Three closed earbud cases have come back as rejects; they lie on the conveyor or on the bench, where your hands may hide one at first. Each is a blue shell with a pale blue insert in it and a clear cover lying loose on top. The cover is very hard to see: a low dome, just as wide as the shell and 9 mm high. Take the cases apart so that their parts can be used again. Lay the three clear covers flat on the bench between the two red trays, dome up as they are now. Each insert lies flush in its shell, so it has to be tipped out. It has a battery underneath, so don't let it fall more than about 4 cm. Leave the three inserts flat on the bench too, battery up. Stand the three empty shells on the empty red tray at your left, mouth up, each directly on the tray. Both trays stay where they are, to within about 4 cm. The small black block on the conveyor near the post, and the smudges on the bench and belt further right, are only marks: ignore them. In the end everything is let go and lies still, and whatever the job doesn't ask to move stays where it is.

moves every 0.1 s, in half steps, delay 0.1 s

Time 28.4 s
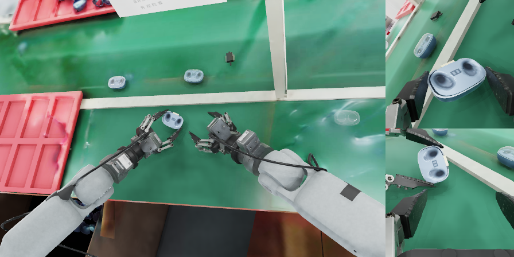C561 R446703353432534565570500572079e564662242 L430705358553540574542563435062e324661239

R483516519 L502502500530522542490
R481514518 L502498502527520538490
R486512515 L504498499522518531490
R492510512 L504498499516512520490
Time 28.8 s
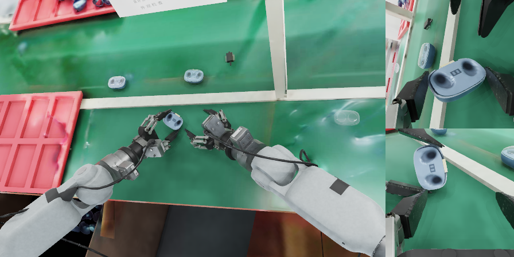C561 R442705356433534566570500572079e560664246 L430705358553541574513583446062e322657243

R492508510 L504498499505506507490
R492508510
R489510508e486514502
R492510510e486514502
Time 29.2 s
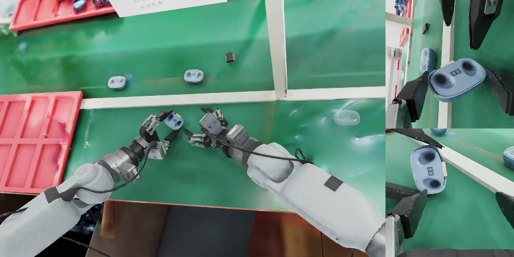C561 R440706358433534566570500572079e558665248 L430705358554541574506586449062e321655244

R493508507
R499506504
R500504500
hold
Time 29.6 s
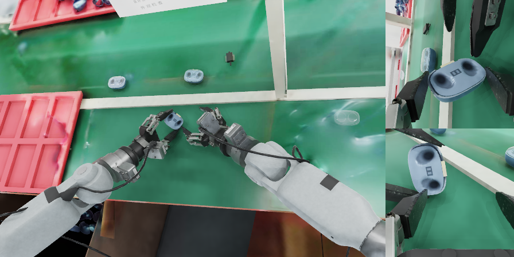C561 R439707359433534566570500572079e556667249 L430705358554541574506586449062e321655244

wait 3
R490504510
R477504520
R479500520
R487502517
R492504514 L502498498527520536490
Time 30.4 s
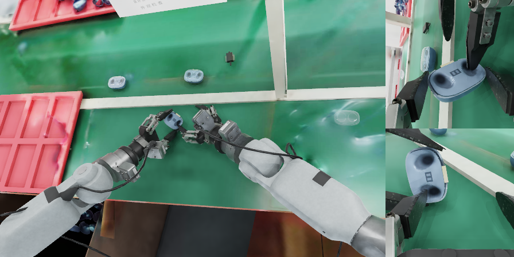C561 R435708362433534565570500572079e553668251 L429705358553541574506586449062e321655244

R493502515 L505496495553540570490
R494500515 L507498495558546579490
R496498515 L509500494556546580490
R521496490 L507502495549540571490
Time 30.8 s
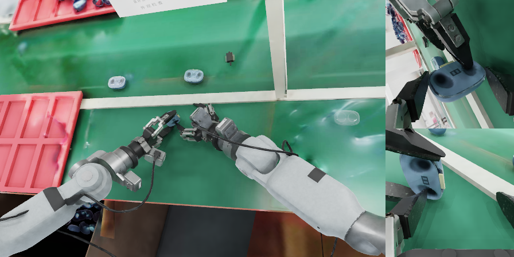C561 R434709364433535565570500572080e552669252 L429705358553540575452587488062e319650248

R539496469 L505500495540532556490
R539498465 L502500498527522540490
R525498467 L500500500511508516490
R522494472e519500468
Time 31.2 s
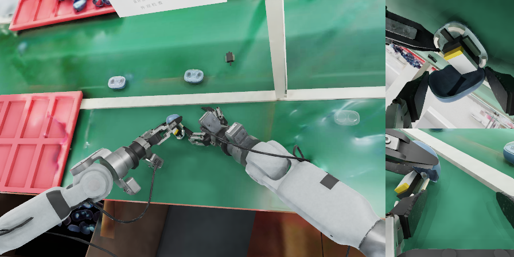C561 R440709359433535566570500572080e557667248 L430705358554541574425563520062e319647251

R522498476e517500469
R517498481
R512496486
R508492488
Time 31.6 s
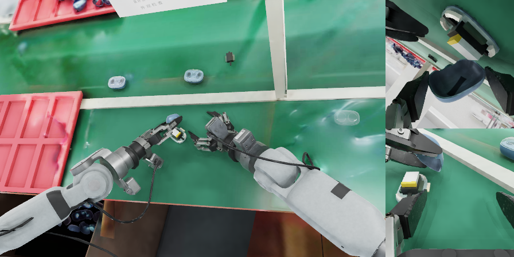C561 R445709355433535566570500571080e560666243 L430705358554541574424562520062e319646251

R508490490
R508490490
R508490490
R506490489
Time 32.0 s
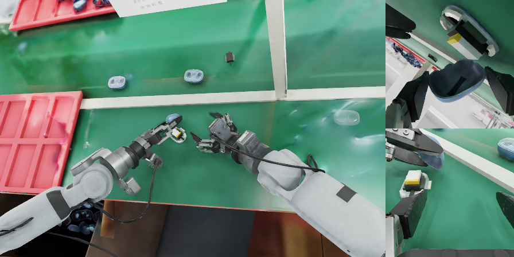C561 R447707353433535566570500572080e562665241 L430705358554540574425562520062e319646251

R503492493
R500496498
hold
hold
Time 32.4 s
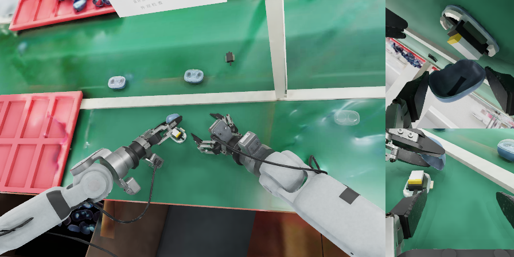C561 R447706352433535565570500572080e563664240 L430705358554540574425562521062e319646251

hold
L500478500
L500456500
L500462502478482467490
L500482502454464433490
L498500500444458422490
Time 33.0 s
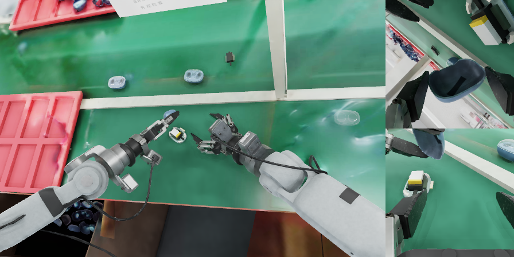C561 R447706352433535565570500572080e563664240 L430700358554540574436576505062e318646250

L496500503444456422490
L497500505444456424490
L498500502444458424490
L477498508467470451490
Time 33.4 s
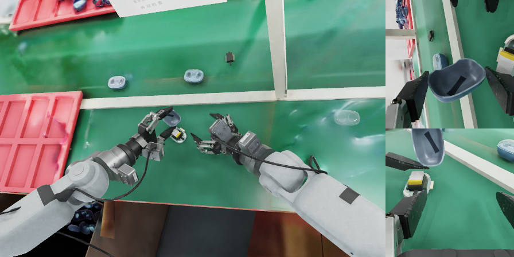C561 R447706352433535566570500572080e563664240 L431700357554541574494589455062e319651245

L453498510490484479490
L435498511495486485490
L425500513493482483490
L449502509494488489490
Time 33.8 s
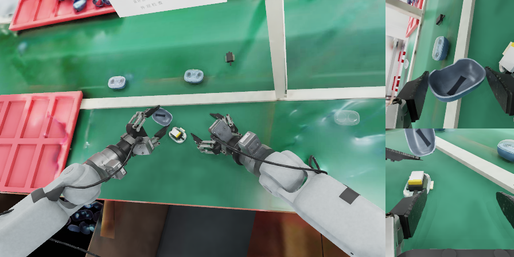C561 R447706352433535566570500572080e563664240 L422699359552538577520582446062e317650240

L451500509496488489490
L437496511495484483490
L429502510493484485490
L429502510493484483490
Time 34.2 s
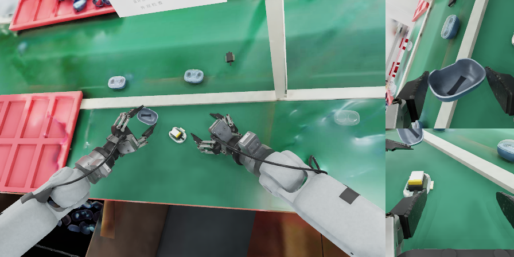C561 R447706352433535566570500572080e563664240 L410698361548535580534577446062e314645236

L427498513493484481490
L429500512493484485490
L429498512493484485490
L429500510493484481490
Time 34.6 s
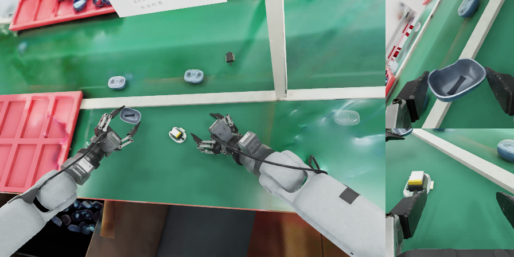C561 R447706352433535566570500572080e563664240 L396698363543534584550568447062e312639232

L429500512495484485490
L429500510493484485490
L427498511493484481490
L429496512495484485490
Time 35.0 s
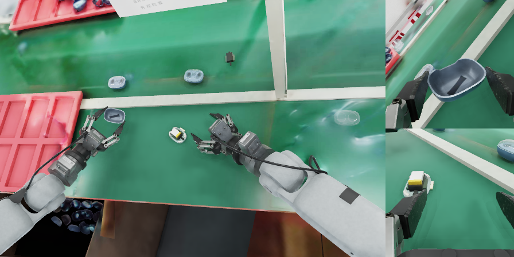C561 R447706352433535566570500572080e563664240 L383697365538532587565558450062e310633231

L429500512493484485490
L429498512493484483490
L431498512493484485490
L431498510493484483490
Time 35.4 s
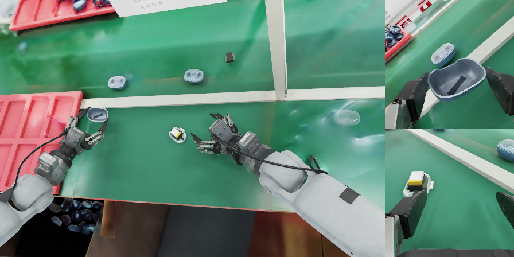C561 R447706352433535566570500572080e563664240 L369697367531532589577546456062e309626230

L429496510495484481490
L431498510495486485490
L431500510493484485490
L427496513493484483490
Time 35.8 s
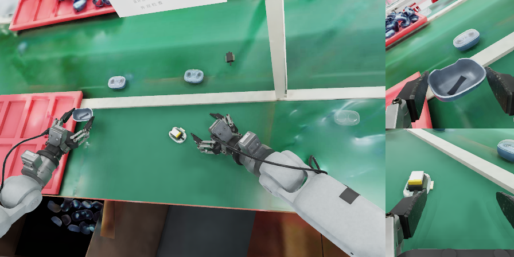C561 R447706352433535566570500572080e563664240 L355696369525532591587533464062e308621231

L433494512493486485490
L431496512493484485490
L431496512495484483490
L435496509495486485490
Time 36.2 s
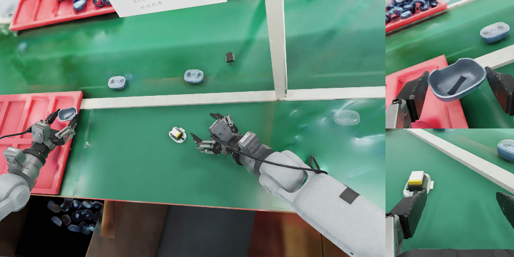C561 R447706352433535566570500572080e563664240 L341696371519534592594519473062e308616232

L461496507497492492490
L469498507499494492490
L466500506498492488490
L463500506496490490490
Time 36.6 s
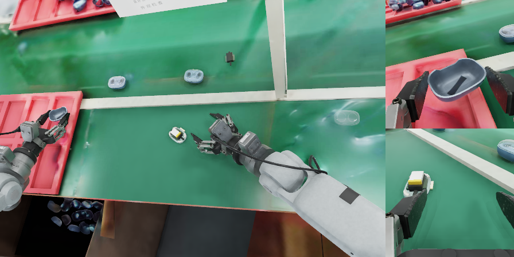C561 R447706352433535566570500572080e563664240 L333696372516536592597511479062e308614232

L472498505497492492490
L479496506499494494490
L487498504
L489502504499498496490
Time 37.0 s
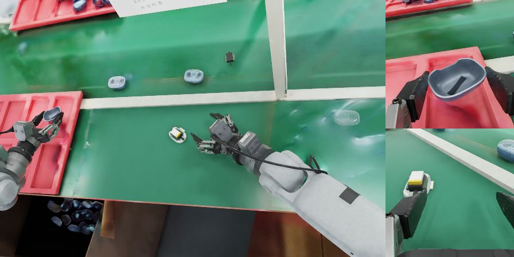C561 R447706352433535566570500572080e563664240 L327696373513537592599505484062e308614232

L489504504499496494490
L487504504499494494490
L487502504499494494490
L487502504499496494490
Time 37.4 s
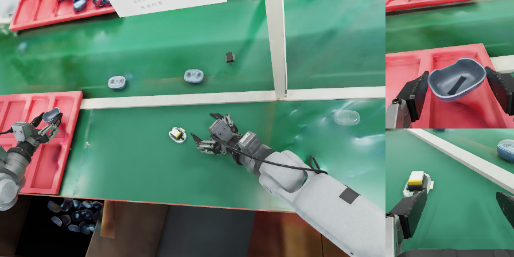C561 R447706352433535566570500572080e563664240 L325698373511538592599502487062e308615232

L493498505
L497496505
L501494504
L500496502
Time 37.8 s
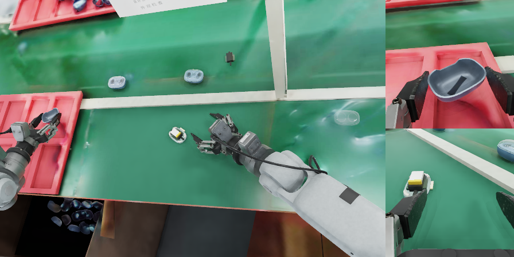C561 R447706352433535566570500572080e563664240 L324698374511538592599500488062e308616232

L500496502
L500496502
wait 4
L506510499
L510516498
L510520496
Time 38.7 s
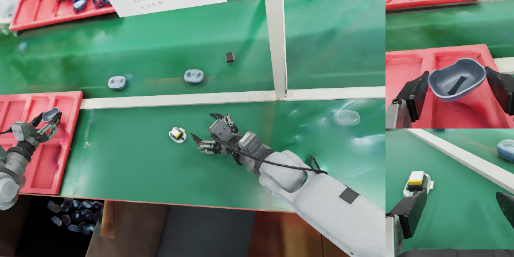C561 R447706352433535566570500572080e563664240 L325699374511538592599500488062e308617231

L506512497
L502512498
L500514498
L500518498
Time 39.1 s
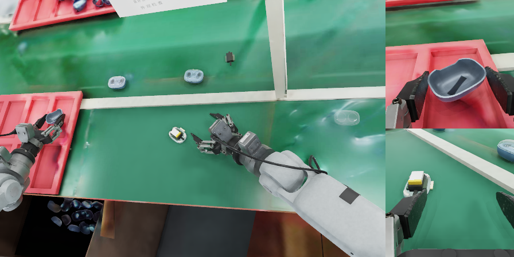C561 R447706352433535566570500572080e563664240 L326701374511537592599500488062e308621231

L500518498
L502518498
L500512498500500502518
L500506500500500500518
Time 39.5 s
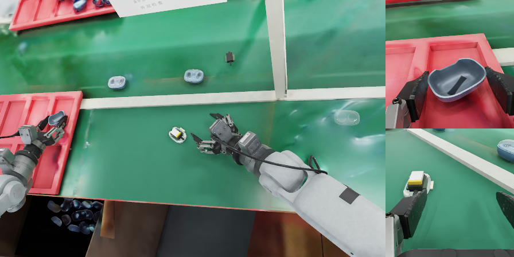C561 R447706352433535566570500572080e563664240 L326704373511537592599500488063e308624230

L498502500500498500514
L500502498500500500505
hold
L502504498
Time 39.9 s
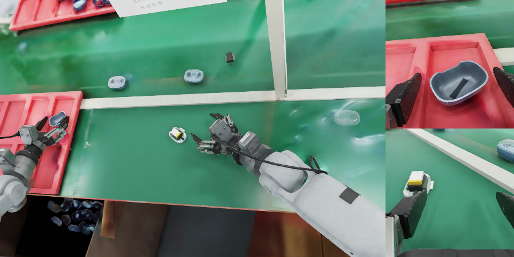C561 R447706352433535566570500572080e563664240 L326704374511537592599500488079e308625230

hold
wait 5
L507486503498500500500
L514472508
L538468522498500500500
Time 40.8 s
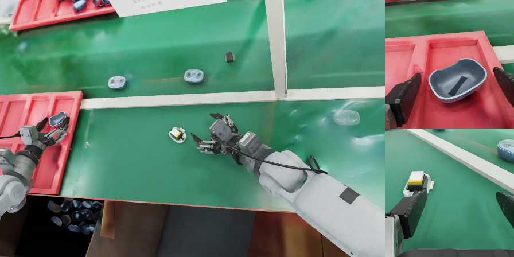C561 R447706352433535566570500572080e563664240 L327703373511538592599500488079e308625230

L558478533496498501500
L551478528
L552480532
L557490535500500500500
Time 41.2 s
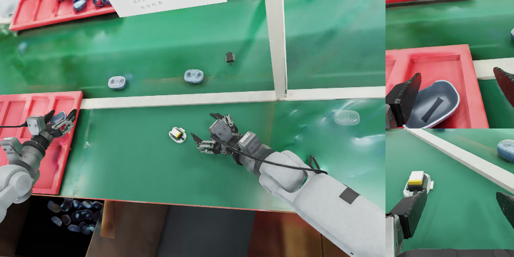C561 R447706352433535566570500572080e563664240 L335701378509541591599501489079e309629231

L569490537498500498500
L566486539
L568488541500500498500
L567494537
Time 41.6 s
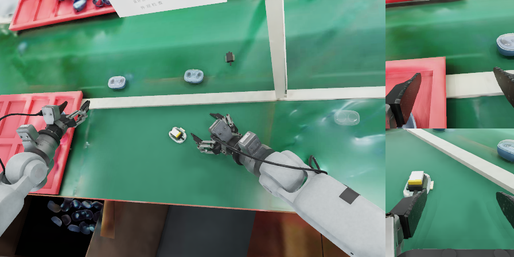C561 R447706352433535566570500572080e563664240 L347701385509544590599501490079e313642234

L566490539500500498500
L566492539
L563490538500498500500
L536492522
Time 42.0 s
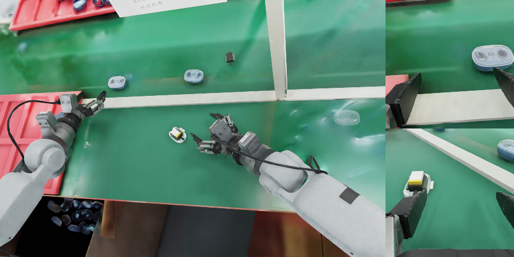C561 R447706352433535566570500572080e563664240 L361702392509545589600500490079e319653240

L532492521
L530496521498500500500
L536496520
L524492520
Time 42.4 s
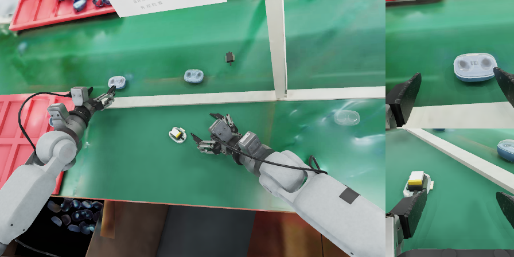C561 R447706352433535566570500572080e563664240 L368702395509546588600500490079e323658245

L517496515
L514496512
L512496510
L512496510500498500500
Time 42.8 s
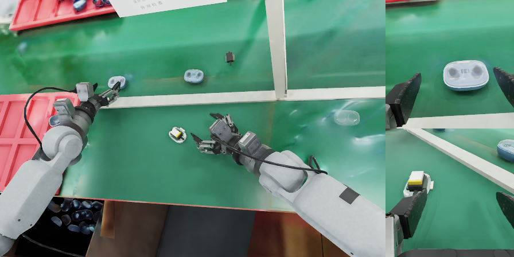C561 R447706352433535566570500572080e563664240 L372701398509546588600500490079e326661248

L512498508
L512496510
L510496508
L505496505
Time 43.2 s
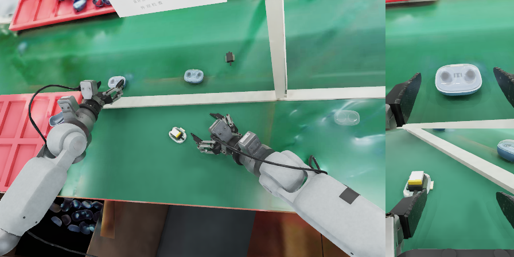C561 R447706352433535566570500572080e563664240 L375702399508547588600500491079e328662250

L501496504e497492507
L498496502e495490505
L494494503
L496494503
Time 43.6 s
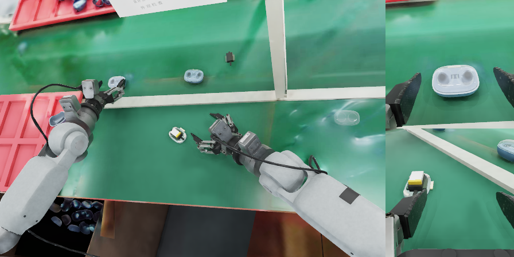C561 R447706352433535566570500572080e563664240 L375702399508547588600500491079e328662251

L496494503
L496496503
L498496500
hold
hold
